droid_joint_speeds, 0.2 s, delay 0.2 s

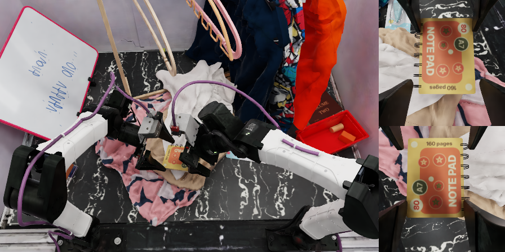R joints 51 81 62 -30 -18 -17, 196 1 156, 16 66 -73, 97 -26 -2, 75. L joints -18 89 57 -48 69 76, 218 78 142, -23 -91 -35, -97 23 4, 90. Camera -173 8 957, 51 0 -86, -2 -100 -1

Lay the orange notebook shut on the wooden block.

[0.00, 0.00, 0.00, 0.00, 0.00, 0.00, 0.32, -0.01, 0.00, 0.00, 0.01, 0.00, -0.02, 0.00]
